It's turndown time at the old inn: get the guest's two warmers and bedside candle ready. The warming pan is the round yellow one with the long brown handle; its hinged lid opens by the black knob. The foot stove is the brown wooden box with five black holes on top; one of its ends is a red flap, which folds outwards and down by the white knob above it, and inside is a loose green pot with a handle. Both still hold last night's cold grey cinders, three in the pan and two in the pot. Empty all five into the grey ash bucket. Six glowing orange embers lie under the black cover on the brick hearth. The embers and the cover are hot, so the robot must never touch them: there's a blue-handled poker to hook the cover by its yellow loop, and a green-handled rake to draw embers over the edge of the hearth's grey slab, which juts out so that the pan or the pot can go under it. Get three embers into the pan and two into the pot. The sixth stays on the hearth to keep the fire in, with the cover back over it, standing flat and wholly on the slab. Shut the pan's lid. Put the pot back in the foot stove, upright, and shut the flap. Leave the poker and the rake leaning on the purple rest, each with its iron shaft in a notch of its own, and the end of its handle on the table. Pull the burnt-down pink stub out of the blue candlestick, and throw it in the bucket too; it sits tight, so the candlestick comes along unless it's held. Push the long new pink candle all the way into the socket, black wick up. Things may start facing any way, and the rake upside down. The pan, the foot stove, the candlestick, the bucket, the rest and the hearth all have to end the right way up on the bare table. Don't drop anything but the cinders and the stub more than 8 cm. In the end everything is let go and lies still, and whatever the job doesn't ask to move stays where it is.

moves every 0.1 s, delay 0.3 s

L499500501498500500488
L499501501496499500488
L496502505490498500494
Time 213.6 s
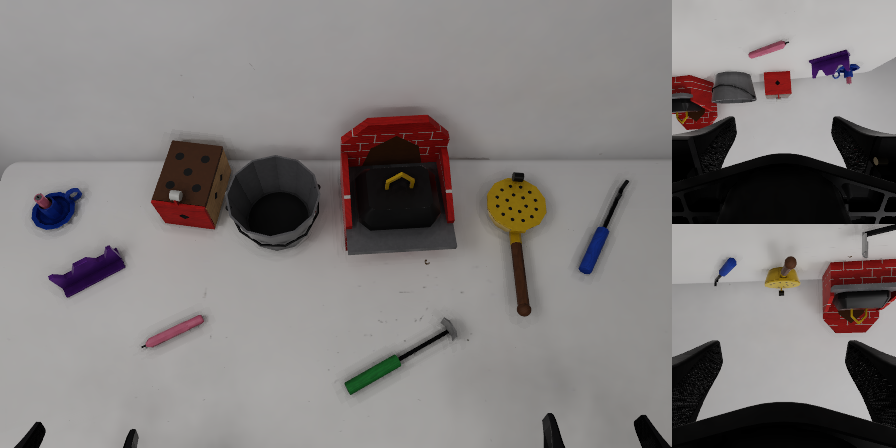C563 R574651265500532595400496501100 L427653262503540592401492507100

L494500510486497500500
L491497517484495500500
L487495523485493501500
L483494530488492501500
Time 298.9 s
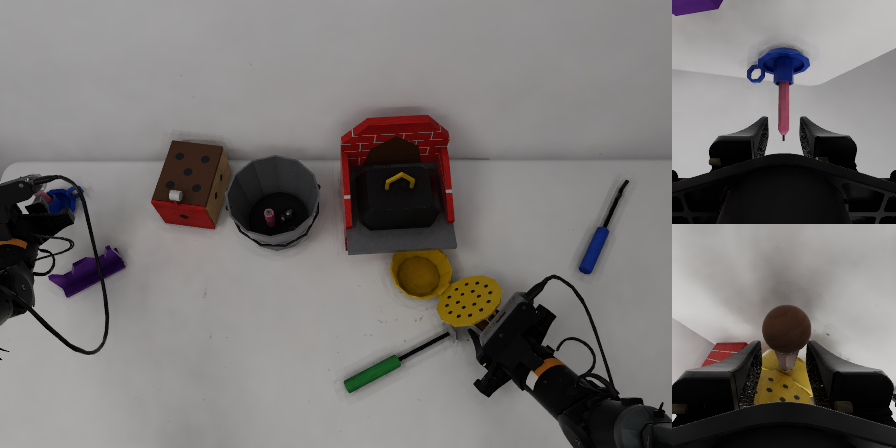C563 R554684302471568567438540433035 L379667344468550581407499464032

R500502498
R500501499
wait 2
R502498496 L503500500498501500506
R503495493 L506499501497501500506
R507487485 L517498501494504499500
R509478479 L527494502492506498500
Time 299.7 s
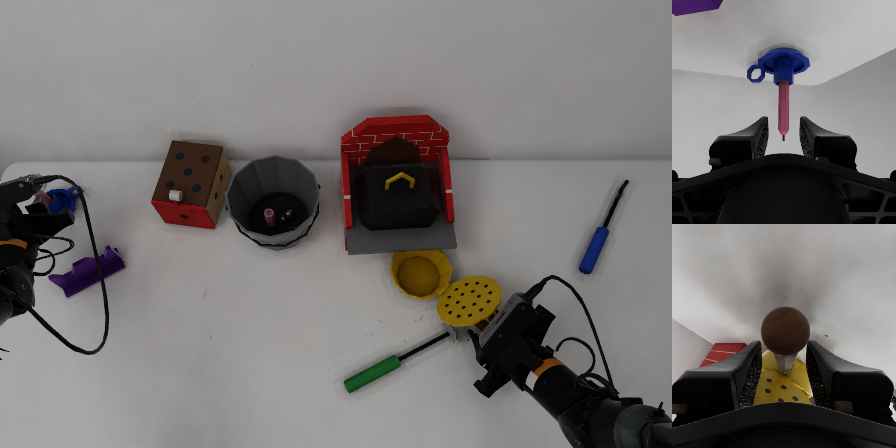C563 R554684302471568567439541432035 L379667344468550581407499464034

R509480481 L535491503490507497500
R507485485 L539490504488509497500
R504492491 L540490504487509497500
R503495495 L540491502487509497500
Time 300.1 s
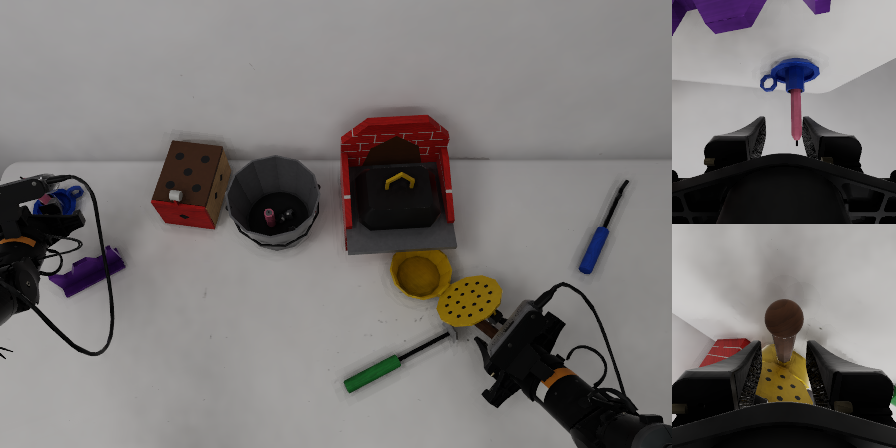C563 R556679297471568567439541432035 L387668343474558577405498469037

R502497498 L540491502487510498500
R502497499 L541491502487510498500
R501497499 L541491502487510498500
R501497499 L541491501487511498500
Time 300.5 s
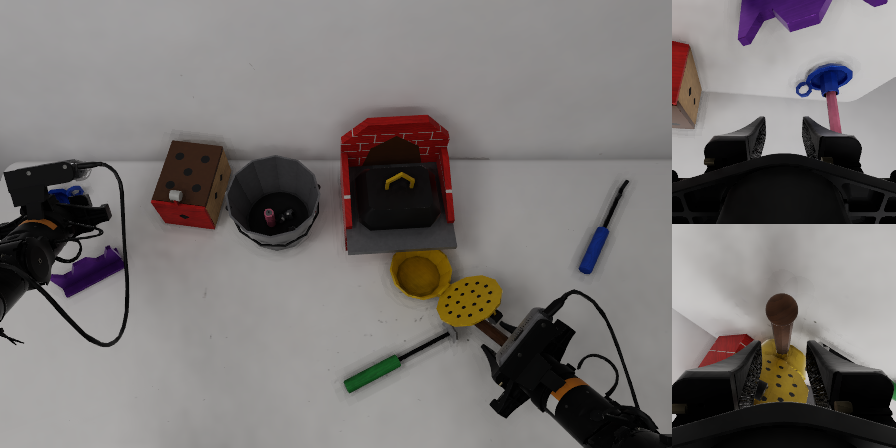C563 R557678295471569567439540432035 L398666344483568571402497479037

R501498499 L540490501487511499500
L541491501487511499500
L539493501488510498500
L535497500488509498500
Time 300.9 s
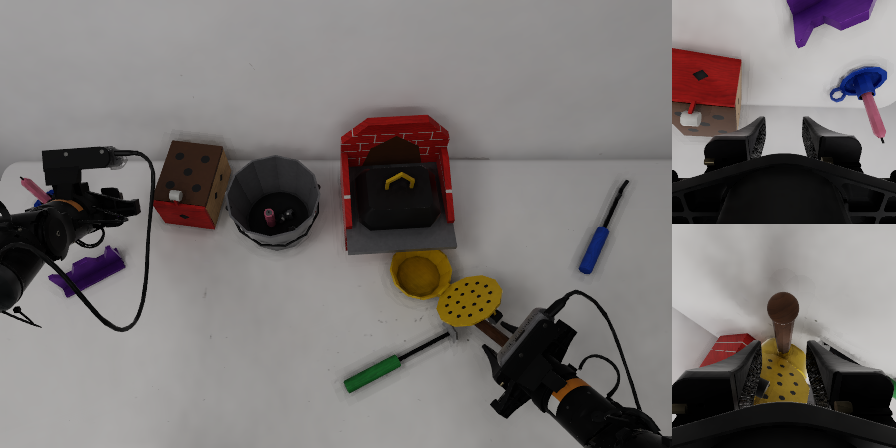C563 R557677295471568567439540432035 L413663344493580560400496494037

L529499499490508499500
L524499499492506499500
L520499500493505499500
L516499500494504499500
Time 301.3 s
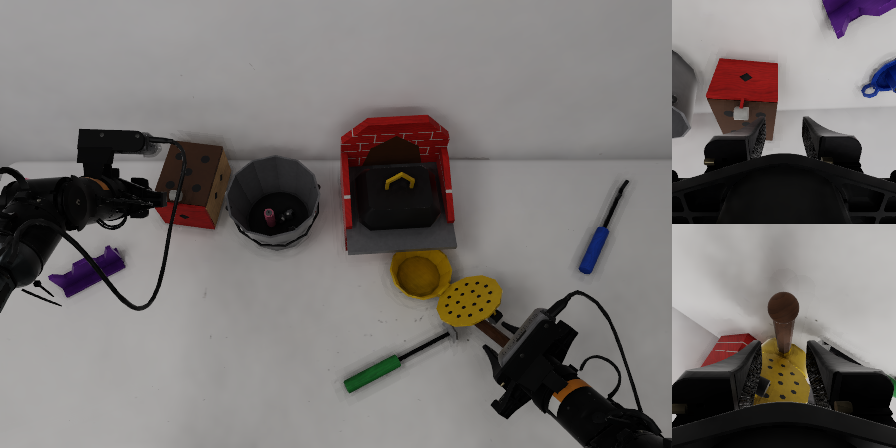C563 R557677295471568567439540432035 L425661345500586550400497505037

L513500500495504499500
L512500500496503499500
L511500501497503499500
L512499501497502498500
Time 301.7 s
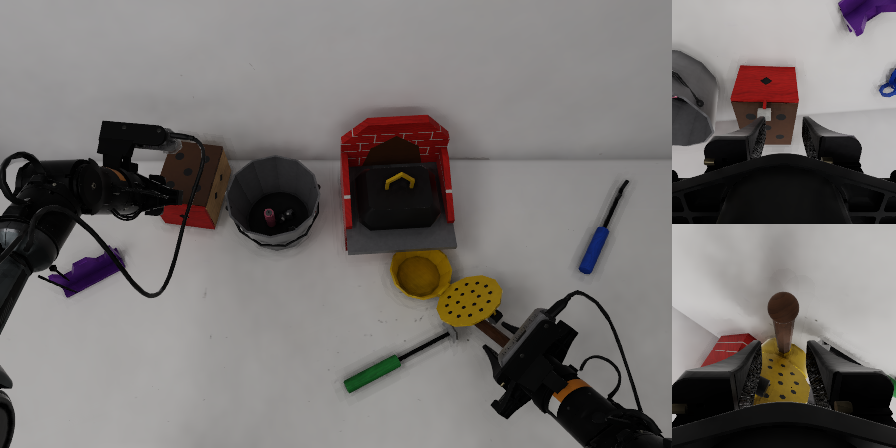C563 R557677295471568567439540432035 L430660344502589545401497511037

L512499501497502498500
L509499501497502499500
L506500501
L504500501
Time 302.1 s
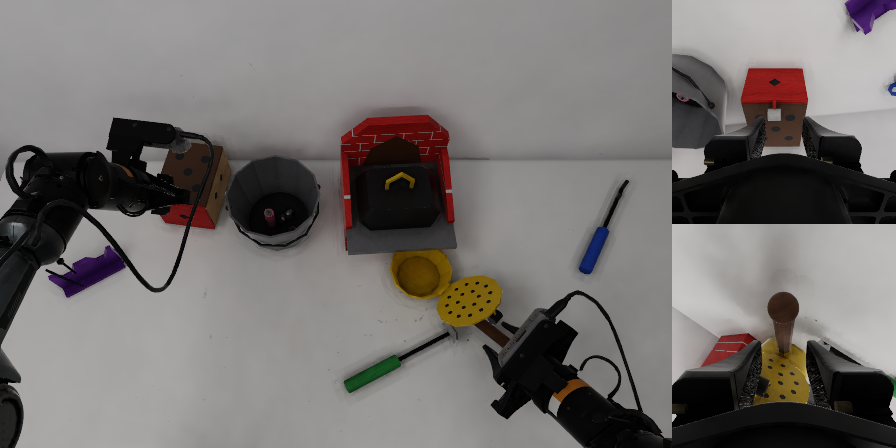C563 R557677295471568567439540432035 L433660344504591542401498514037

L502501501
L502500501
L502500501
hold
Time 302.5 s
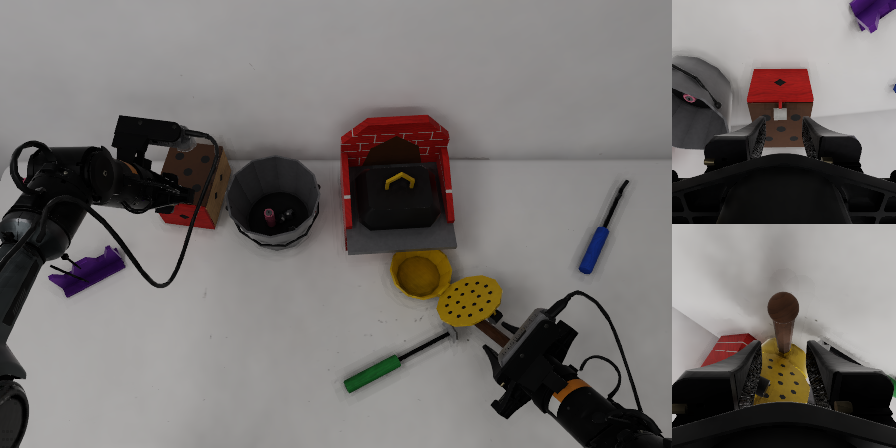C563 R557677295471568567439540432035 L434660344504591540401498515037

hold
hold
hold
hold
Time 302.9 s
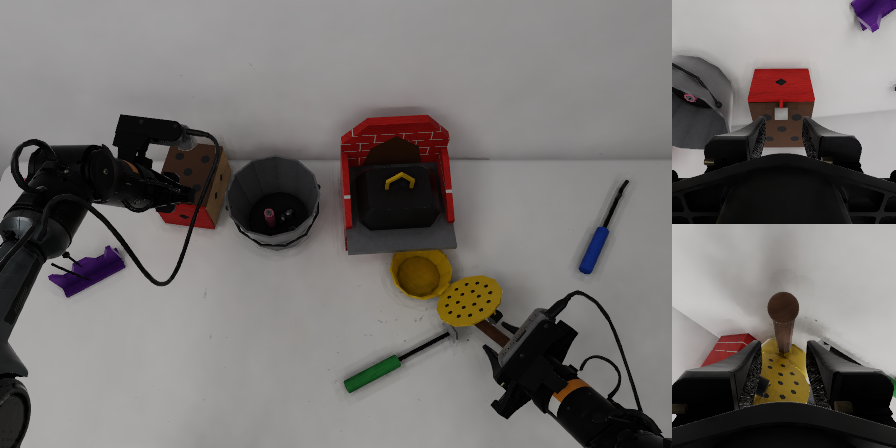C563 R557677295471568567439540432035 L434660344505591540401499515037

L500502501
L500505503
L501511506
L502514508
L502514509502500499500
L501510509
L501507509
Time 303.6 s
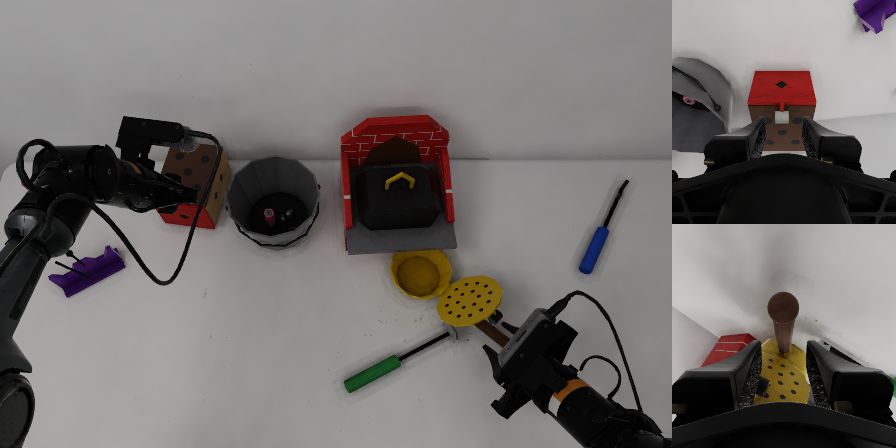C563 R557677295471568567439540432035 L434663345505592538401499515037

L500507507
L500507507
L500506507
L500504507
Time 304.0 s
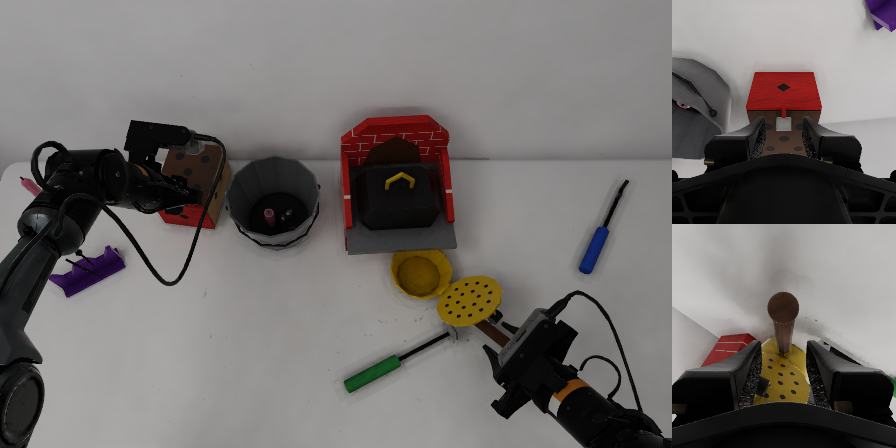C563 R557677295471568567439540432035 L435667347506592539401500515037

L500503506
L500502506
L500500505
L500499505
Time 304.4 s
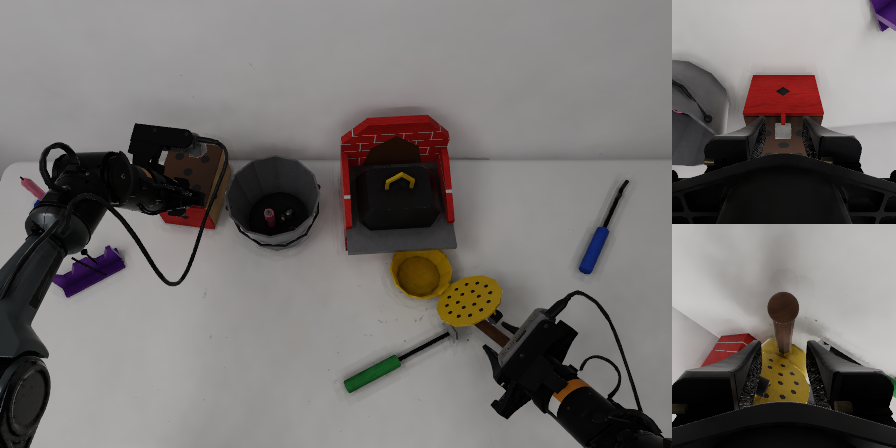C563 R557677295471568567439540432035 L435669348506592539401500515037

L500498504
L500498504
L500498504502499500473
L500498504502499500473
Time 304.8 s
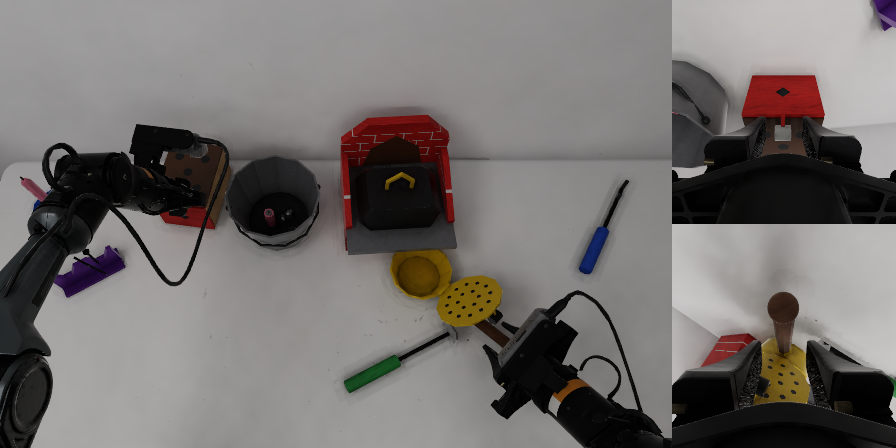C563 R557677295471568567439540432035 L435670348506592539401500515037

L500498503502500500485
L500498502501500500495
L500499502501500500495
L499499502501500500495
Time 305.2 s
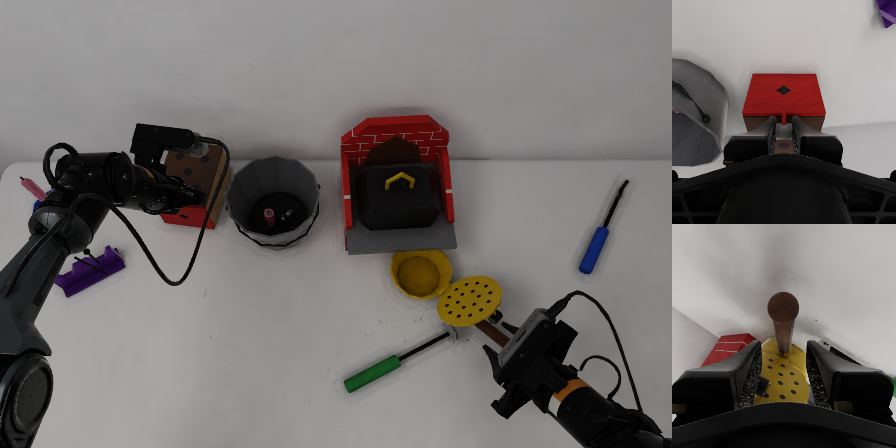C563 R557677295471568567439540432035 L435669348506592539401500515016

L499499502501500500505
L500499502
L500499502
L500499502
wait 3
L499499498
L499499495499500500500
L497499485497500501500
L496499476495500501500
L495502467492500501500
L494505463491500501500
L494509461490500502500
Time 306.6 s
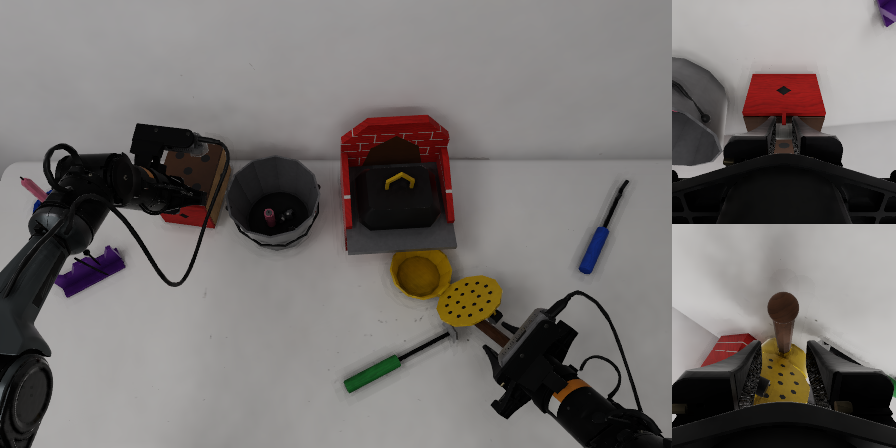C563 R557677295471568567439540432035 L435669347506592540401500515016

L494513461490500502500
L494517463490500501500
L494520466490500501500
L495523469490500502500
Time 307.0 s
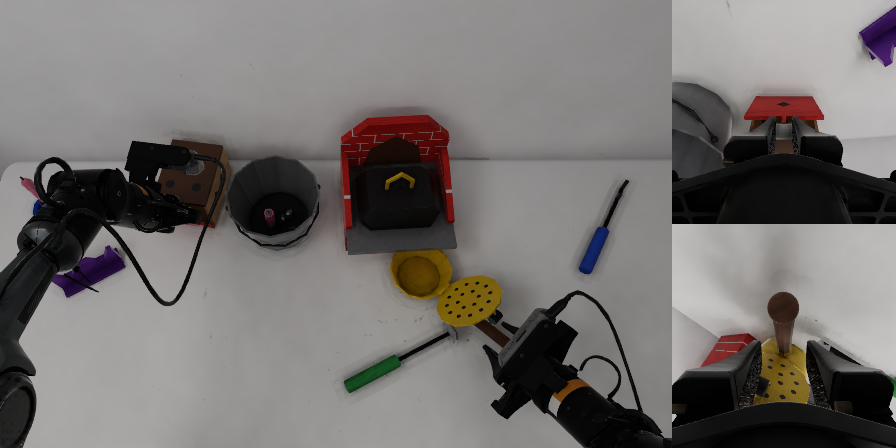C563 R557677295471568567439540432035 L434671338505594534401500515016

L496526471490500501500
L496521477492500501500
L497521481492500501500
L497522483492500501500
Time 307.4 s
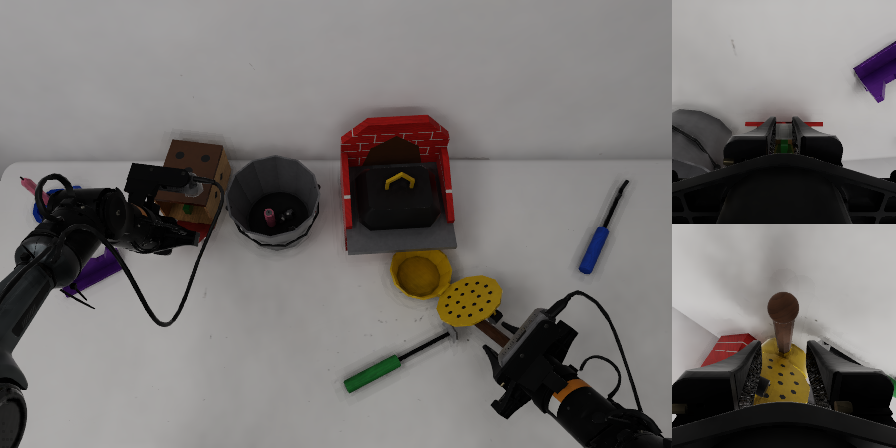C563 R557677295471568567439540432035 L433676331504596527401500515016

L497524483492500501500
L497525483492500501500
L497523486493500501500
L498519489494500501500
